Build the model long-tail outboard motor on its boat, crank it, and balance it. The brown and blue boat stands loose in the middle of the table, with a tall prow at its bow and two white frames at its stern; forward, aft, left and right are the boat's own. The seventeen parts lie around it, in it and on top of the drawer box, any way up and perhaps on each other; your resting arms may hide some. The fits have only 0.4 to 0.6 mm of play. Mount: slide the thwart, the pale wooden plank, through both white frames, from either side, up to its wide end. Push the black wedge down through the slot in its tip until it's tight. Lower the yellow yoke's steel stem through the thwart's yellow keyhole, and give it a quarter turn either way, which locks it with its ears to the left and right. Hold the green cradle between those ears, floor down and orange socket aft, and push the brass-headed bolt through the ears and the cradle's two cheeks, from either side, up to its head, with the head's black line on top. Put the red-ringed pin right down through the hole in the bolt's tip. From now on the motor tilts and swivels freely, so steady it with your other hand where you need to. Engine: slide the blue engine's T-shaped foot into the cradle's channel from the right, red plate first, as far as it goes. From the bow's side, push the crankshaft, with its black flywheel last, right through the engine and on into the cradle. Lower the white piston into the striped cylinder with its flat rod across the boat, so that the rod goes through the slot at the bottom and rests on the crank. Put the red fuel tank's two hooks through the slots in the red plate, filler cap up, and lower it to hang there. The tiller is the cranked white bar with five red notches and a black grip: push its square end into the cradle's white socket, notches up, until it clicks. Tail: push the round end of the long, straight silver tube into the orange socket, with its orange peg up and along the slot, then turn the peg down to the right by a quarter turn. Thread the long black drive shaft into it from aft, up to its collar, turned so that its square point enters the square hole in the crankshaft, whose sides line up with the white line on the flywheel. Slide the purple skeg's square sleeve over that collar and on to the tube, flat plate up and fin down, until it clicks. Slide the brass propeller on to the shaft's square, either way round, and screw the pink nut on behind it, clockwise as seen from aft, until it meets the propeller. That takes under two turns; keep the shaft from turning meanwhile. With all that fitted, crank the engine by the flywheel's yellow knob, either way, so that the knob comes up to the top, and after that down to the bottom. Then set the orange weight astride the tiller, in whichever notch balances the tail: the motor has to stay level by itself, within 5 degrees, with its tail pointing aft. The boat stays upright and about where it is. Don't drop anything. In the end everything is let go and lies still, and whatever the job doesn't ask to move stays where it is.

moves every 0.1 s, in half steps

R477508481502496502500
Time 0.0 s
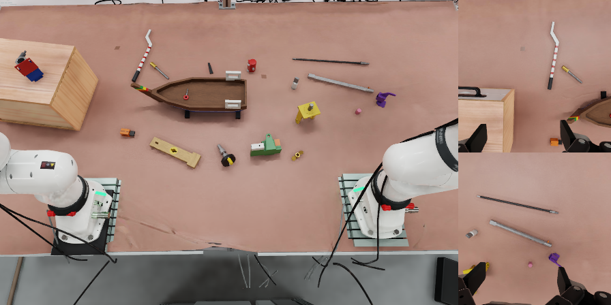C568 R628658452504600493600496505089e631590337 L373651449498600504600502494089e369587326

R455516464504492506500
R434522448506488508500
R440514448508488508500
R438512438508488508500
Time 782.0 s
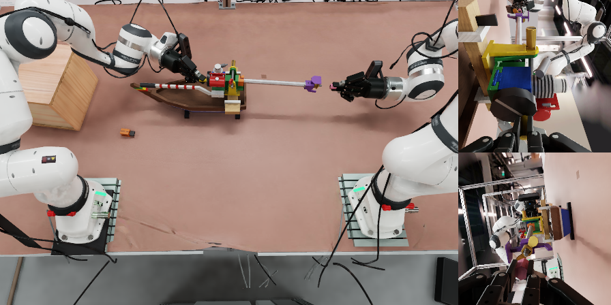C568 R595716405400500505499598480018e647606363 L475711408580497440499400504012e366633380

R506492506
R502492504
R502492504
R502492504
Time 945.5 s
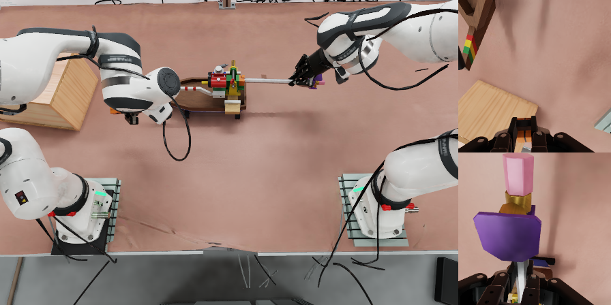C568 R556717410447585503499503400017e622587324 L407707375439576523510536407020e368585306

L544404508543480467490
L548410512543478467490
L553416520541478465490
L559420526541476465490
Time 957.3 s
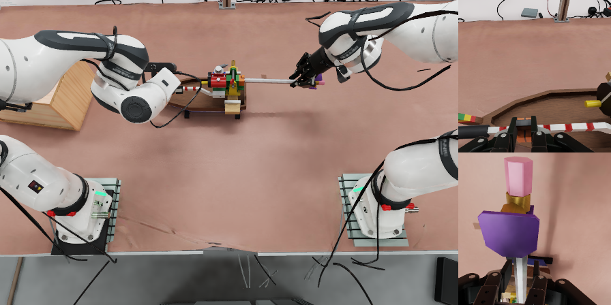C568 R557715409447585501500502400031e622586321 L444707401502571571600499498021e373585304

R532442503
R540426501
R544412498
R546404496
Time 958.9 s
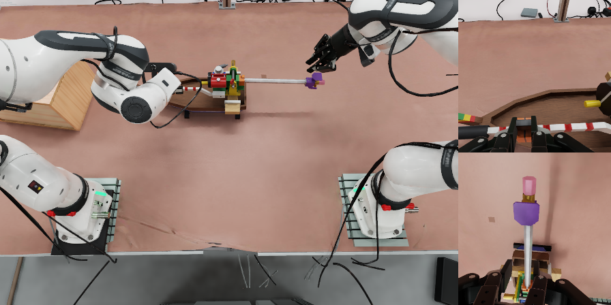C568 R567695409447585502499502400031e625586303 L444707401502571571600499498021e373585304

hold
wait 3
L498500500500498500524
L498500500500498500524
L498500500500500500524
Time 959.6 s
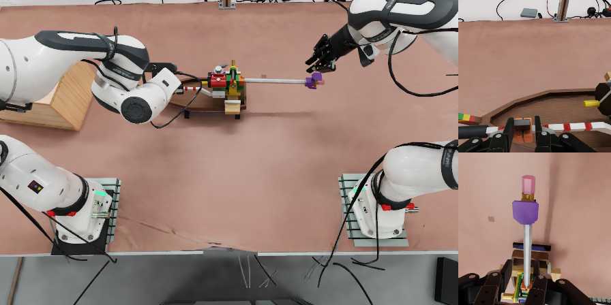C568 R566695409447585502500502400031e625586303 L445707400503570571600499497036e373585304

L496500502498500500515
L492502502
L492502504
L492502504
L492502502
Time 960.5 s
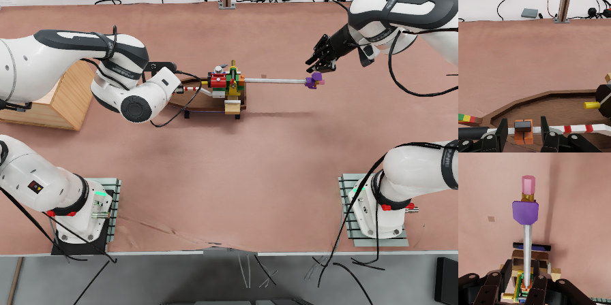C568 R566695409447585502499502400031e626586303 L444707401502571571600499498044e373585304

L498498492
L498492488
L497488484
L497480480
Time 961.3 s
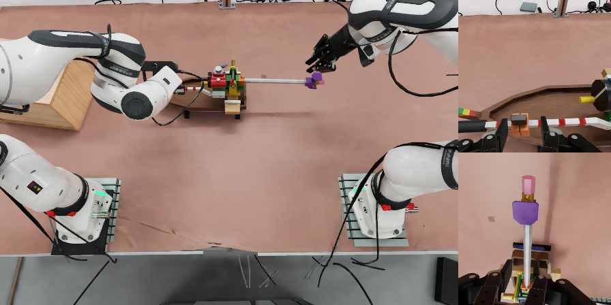C568 R566695409447585502499502400031e626586303 L446706398502574568600499498044e371585301

L486432445508500500500
L482422441510500500500
L480434453510500500500
L477452467510500500500
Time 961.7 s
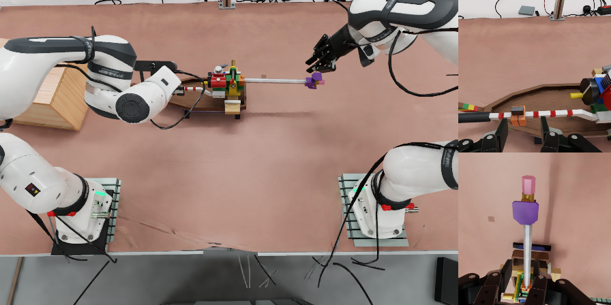C568 R566695409447585502499502400031e626586303 L447698392503573568600498497044e365585294

L475470479508498500500
L477484485506498502500
L480490487
L484490489
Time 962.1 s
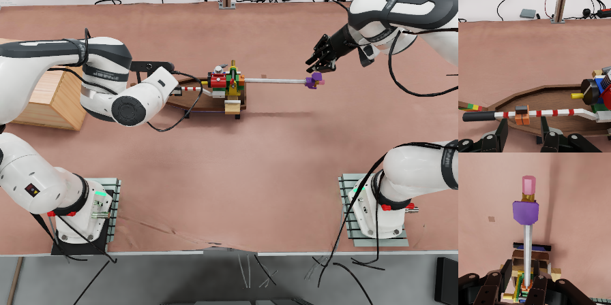C568 R567695409447585502499502400031e626586303 L445697391503572569600498497044e362586291

L486488490
L490486492
L494488494
L498494498
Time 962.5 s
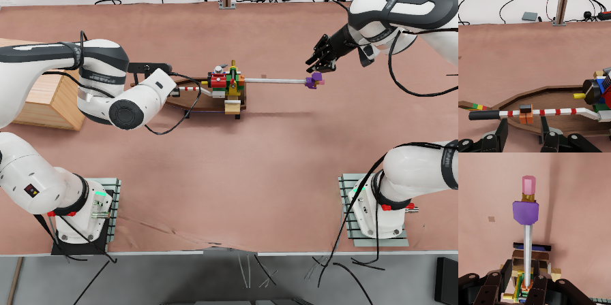C568 R567695409447585502499502400031e626586303 L444695390502571571600499498044e360587289

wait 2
L504504502
L504504502
L504504502
L504504502
L504504502
L504504502
L504504502
L504504502
L502504502
L502504502
L502504504
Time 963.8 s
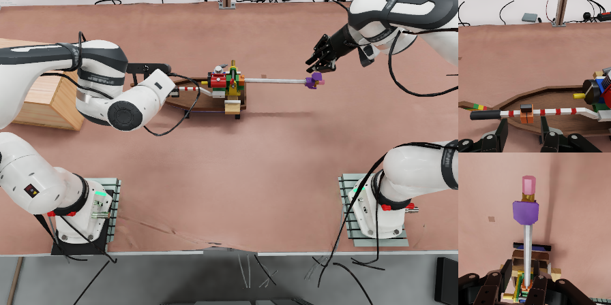C568 R567695409447585502499502400031e626586303 L443695390502571571600499498044e359587288

L502502504
L504502504
L504498504
L504498504
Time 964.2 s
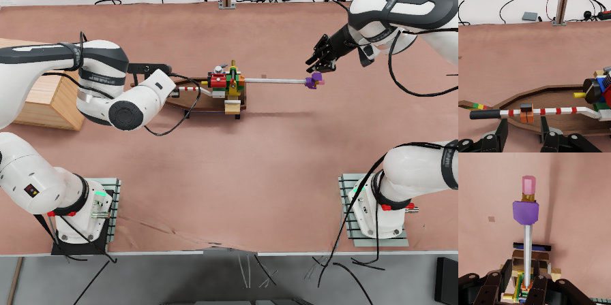C568 R567695409447585502499502400031e626586303 L444696390502571571600499498044e360587289

L502498502
hold
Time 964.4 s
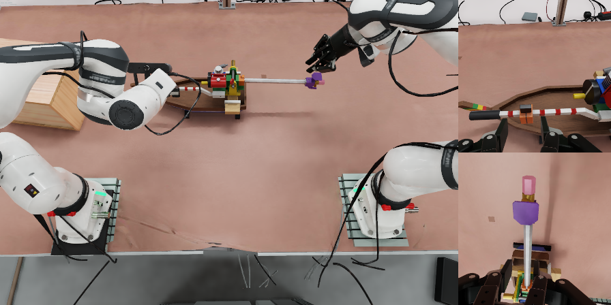C568 R567695409447585502499502400031e626586303 L444695390502571571600499498044e360587289

done
